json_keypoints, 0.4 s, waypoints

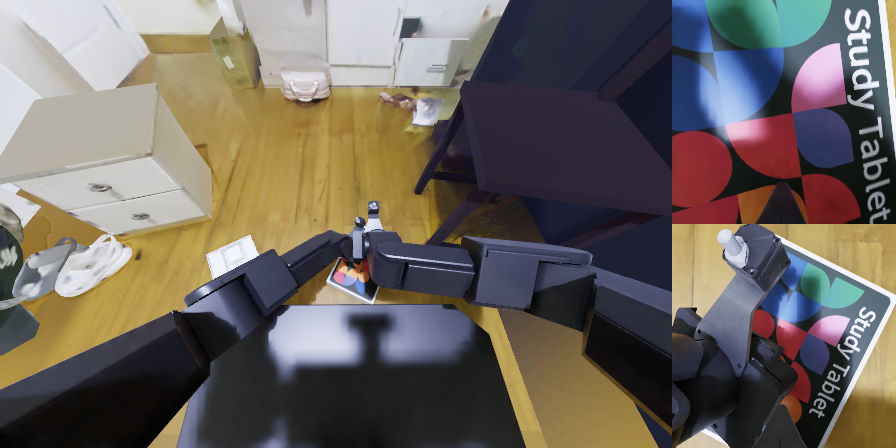R 471 -67 208, 43 1 -90, 0 -100 -1, 0. L 496 -58 70, 14 -49 -86, -54 -77 35, 0. Base. Camera 217 26 761, 50 0 -86, 0 -100 0
{"right": {"points": [419.8, -68.3, 316.3, 471.3, -57.2, 208.0, 471.4, -77.2, 207.9]}, "left": {"points": [479.7, 0.2, 173.9, 490.6, -66.0, 73.9, 501.4, -50.7, 66.9]}, "base": [0.0, 0.0, 0.000]}

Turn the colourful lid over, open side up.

{"right": {"points": [419.6, -68.0, 316.1, 471.3, -56.7, 208.0, 471.5, -76.7, 207.8]}, "left": {"points": [479.2, 0.6, 173.6, 490.6, -66.0, 73.9, 501.4, -50.7, 66.9]}, "base": [-4.5, 15.9, 0.000]}
